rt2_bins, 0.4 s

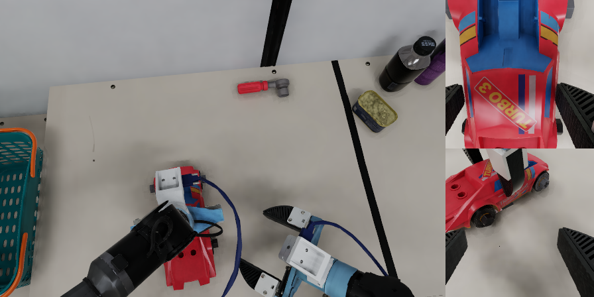R 197 -111 87, 50 69 -51, 81 -59 -1, 95. L 254 38 60, 18 3 -98, 7 -100 -2, 94. Camera 169 -44 723, 33 -3 -94, -11 -99 -1

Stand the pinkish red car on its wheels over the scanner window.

0 128 128 128 128 128 128 0 128 128 130 129 128 128 0
